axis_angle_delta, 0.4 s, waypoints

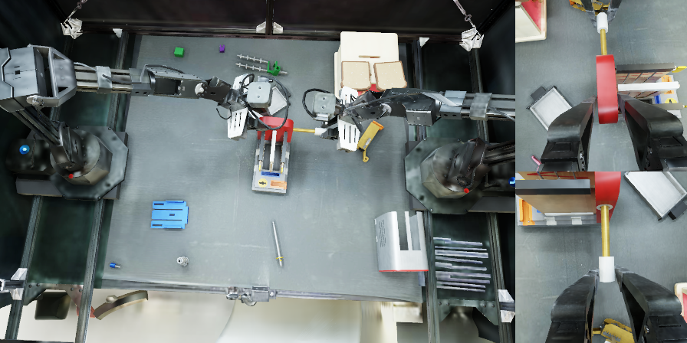R 85 -145 104, 3 50 -87, 100 -6 0, 17. L 94 -3 132, -5 -71 -70, -100 7 0, 22. Camera -277 1 1035, 26 2 -97, 4 -100 -1

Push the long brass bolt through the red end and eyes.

right position: 0.1 1.0 0.0; rotation: 0.83 -0.53 0.17 0.2; gripper: 0.0
left position: 0.0 0.1 -0.2; rotation: 0.92 0.39 0.04 0.2; gripper: 0.0
